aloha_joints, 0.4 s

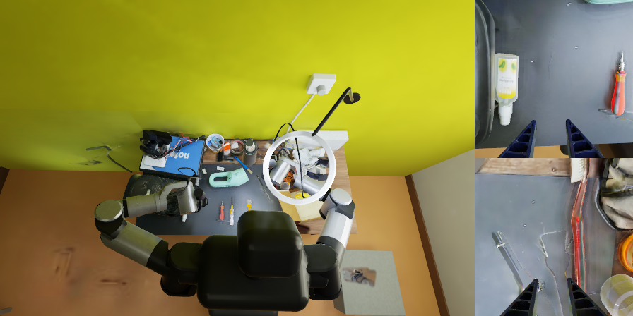R joints -61 -42 63 -88 -56 74 -35, 424 -144 64, 23 2 -97, 8 -100 0, 28. L joints -63 85 -75 -137 67 69 15, 260 246 151, 14 0 -99, 0 -100 0, 29. Camera 61 57 1308, 36 -1 -93, 2 -100 1
[-1.097, 1.485, -1.300, -2.393, 1.163, 1.198, 0.263, 0.28, -1.065, -0.737, 1.094, -1.531, -0.975, 1.298, -0.617, 0.27]

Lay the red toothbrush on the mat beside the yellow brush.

[-1.097, 1.485, -1.300, -2.393, 1.163, 1.198, 0.263, 0.28, -1.063, -0.768, 1.082, -1.488, -0.993, 1.261, -0.692, 0.26]
